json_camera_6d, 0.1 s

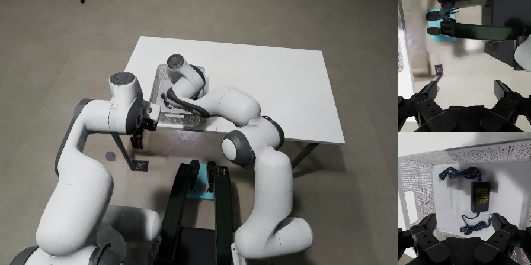R -88 -235 1266, 1 13 99, -9 99 -13, 85. L -222 19 951, -2 53 85, -10 84 -53, 85. Camera 1142, 2 -52 -85
{"right": {"position": [-0.088, -0.235, 1.266], "rotation": [0.996, 0.091, -0.026, -0.094, 0.987, -0.129], "gripper": 0.085}, "left": {"position": [-0.222, 0.019, 0.951], "rotation": [0.995, 0.097, -0.037, -0.102, 0.843, -0.528], "gripper": 0.085}}

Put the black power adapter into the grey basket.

{"right": {"position": [-0.090, -0.233, 1.269], "rotation": [0.996, 0.090, -0.023, -0.092, 0.987, -0.133], "gripper": 0.085}, "left": {"position": [-0.222, 0.019, 0.951], "rotation": [0.995, 0.097, -0.037, -0.102, 0.843, -0.528], "gripper": 0.085}}
